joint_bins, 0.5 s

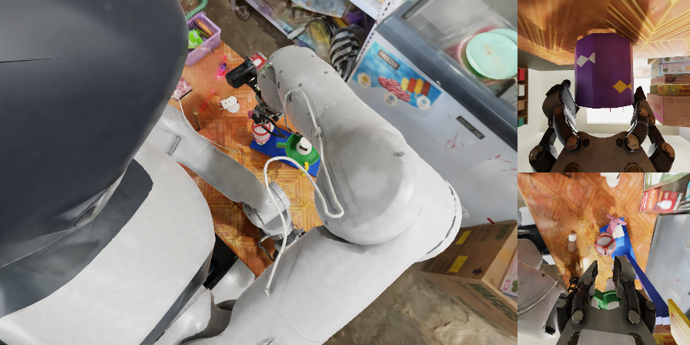R joints 42 -91 -45 -89 29 -18 39, 390 56 251, 1 26 -97, 100 -9 -1, 27. L joints 45 -99 -3 -70 -122 17 35, 203 -284 67, -10 -70 -70, 99 -14 0, 97. Camera 128 -177 925, 20 19 -96, 71 -71 1

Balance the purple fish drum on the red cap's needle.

128 128 128 128 128 128 128 60 124 143 119 105 114 142 129 195
